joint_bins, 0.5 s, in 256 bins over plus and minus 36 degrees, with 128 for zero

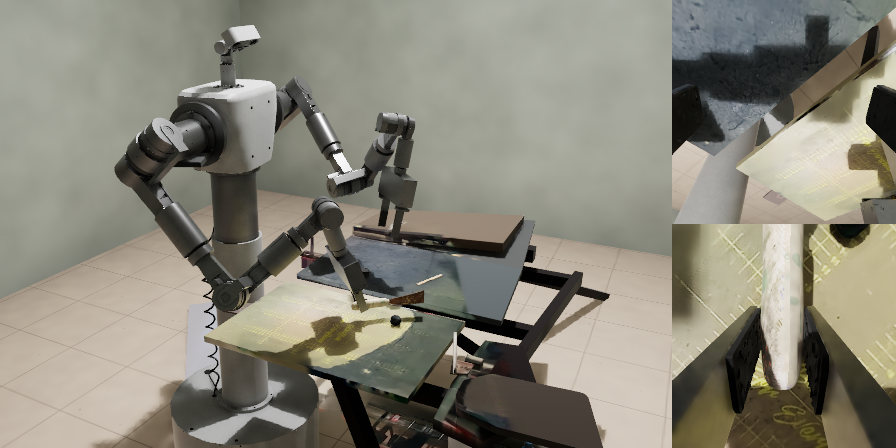R joints 134 -85 -117 -94 29 109 -1, 463 -143 51, 28 20 -94, 61 -79 1, 22. L joints -132 -113 124 -90 -25 135 -96, 464 115 189, -13 -11 -98, 62 -78 1, 94. Camera 956 -1672 876, -33 88 -34, 94 35 0

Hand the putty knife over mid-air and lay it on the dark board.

133 121 126 130 126 132 132 0 128 128 128 128 128 128 128 255
